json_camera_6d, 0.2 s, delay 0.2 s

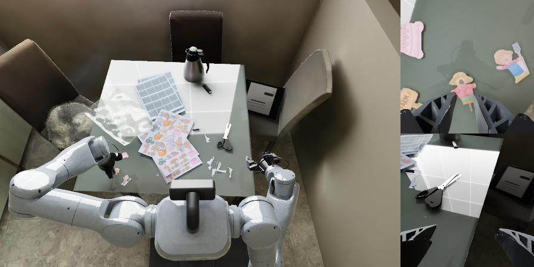R 271 113 1191, -25 -37 89, 96 -23 17, 79. L -435 185 1219, 0 49 87, 40 80 -45, 19. Camera 1183, 0 -49 -87
{"right": {"position": [0.271, 0.113, 1.191], "rotation": [-0.142, -0.899, -0.415, 0.958, -0.230, 0.170], "gripper": 0.079}, "left": {"position": [-0.435, 0.185, 1.219], "rotation": [0.918, -0.344, 0.196, 0.396, 0.803, -0.446], "gripper": 0.019}}

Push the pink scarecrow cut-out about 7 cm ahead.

{"right": {"position": [0.271, 0.113, 1.191], "rotation": [-0.142, -0.899, -0.415, 0.958, -0.230, 0.170], "gripper": 0.079}, "left": {"position": [-0.434, 0.192, 1.230], "rotation": [0.918, -0.344, 0.197, 0.397, 0.802, -0.447], "gripper": 0.007}}
